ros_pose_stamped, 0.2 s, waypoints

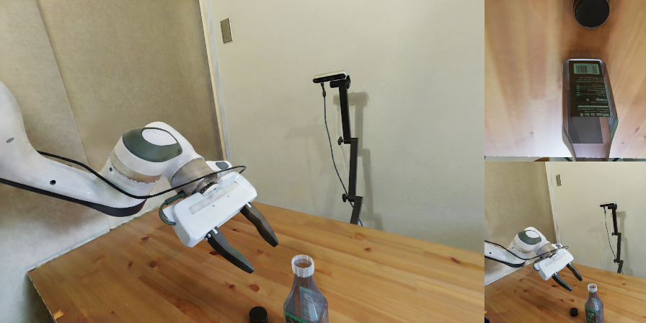R 490 -242 182, 0 -74 -67, 100 0 0, 79. Camera 168 -477 472, 76 59 -27, 58 -81 -12
pose: {position: {x: 0.4900, y: -0.2417, z: 0.1816}, orientation: {x: 0.647, y: 0.645, z: -0.287, w: 0.288}}
gripper: {position: 0.0787}

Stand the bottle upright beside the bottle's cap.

pose: {position: {x: 0.4879, y: -0.2416, z: 0.1786}, orientation: {x: 0.647, y: 0.646, z: -0.287, w: 0.286}}
gripper: {position: 0.0796}
